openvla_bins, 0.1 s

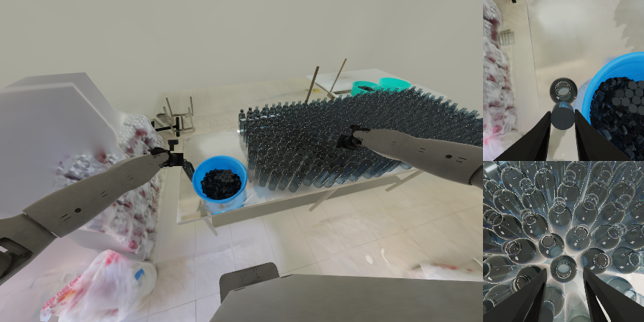R 614 -96 827, 26 6 96, 91 31 -26, 44. L -345 -1 763, -2 7 100, 100 -2 2, 27. Base. Head -11 51. Camera 853, -1 -63 -77

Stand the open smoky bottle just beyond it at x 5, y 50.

128 128 128 128 128 128 128 128 125 127 129 128 128 41 128 128 128 128 128
